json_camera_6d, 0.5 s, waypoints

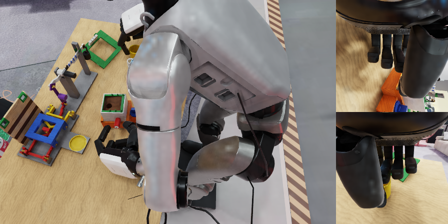R -118 -225 899, -3 61 79, -96 20 -19, 43, tips 6 81 206, -10 176 199, -14 79 131, -32 79 122, -51 87 115. L -146 44 722, -14 -91 40, 97 -21 -13, 39, tips -56 -90 194, -71 -178 185, -50 -79 119, -66 -78 108, -83 -83 96. Camera 879, 0 -49 -87
{"right": {"position": [-0.118, -0.225, 0.899], "rotation": [0.275, 0.766, -0.582, -0.961, 0.201, -0.189], "gripper": 0.043, "thumb": [0.006, 0.081, 0.206], "index": [-0.010, 0.176, 0.199], "middle": [-0.014, 0.079, 0.131], "ring": [-0.032, 0.079, 0.122], "little": [-0.051, 0.087, 0.115]}, "left": {"position": [-0.146, 0.044, 0.722], "rotation": [-0.197, -0.365, -0.910, 0.970, -0.209, -0.126], "gripper": 0.039, "thumb": [-0.056, -0.090, 0.194], "index": [-0.071, -0.178, 0.185], "middle": [-0.050, -0.079, 0.119], "ring": [-0.066, -0.078, 0.108], "little": [-0.083, -0.083, 0.096]}}

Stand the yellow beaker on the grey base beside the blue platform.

{"right": {"position": [-0.123, -0.242, 0.857], "rotation": [0.267, 0.765, -0.587, -0.963, 0.191, -0.191], "gripper": 0.026, "thumb": [0.006, 0.081, 0.206], "index": [-0.010, 0.176, 0.199], "middle": [-0.014, 0.079, 0.131], "ring": [-0.032, 0.079, 0.122], "little": [-0.051, 0.087, 0.115]}, "left": {"position": [-0.150, 0.076, 0.676], "rotation": [-0.229, -0.351, -0.908, 0.956, -0.259, -0.141], "gripper": 0.051, "thumb": [-0.055, -0.088, 0.193], "index": [-0.071, -0.180, 0.185], "middle": [-0.050, -0.079, 0.119], "ring": [-0.066, -0.078, 0.108], "little": [-0.083, -0.083, 0.096]}}
